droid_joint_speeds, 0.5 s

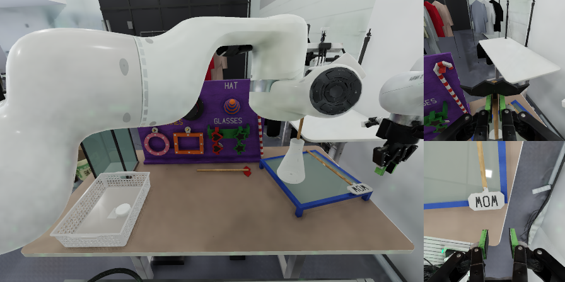R joints -2 -18 -16 -137 -6 119 -27, 420 -561 159, 0 1 -100, 23 -97 0, 32. L joints -67 30 7 -71 77 141 -88, 513 -306 394, 91 -33 -25, -34 -94 0, 9. Camera -74 -17 558, 88 2 -48, 1 -100 -4

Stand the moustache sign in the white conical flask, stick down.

[0.00, 0.00, 0.00, 0.00, 0.00, 0.00, 0.00, 0.60, -0.05, 0.01, 0.07, -0.15, 0.23, 0.05, -0.29, 1.00]
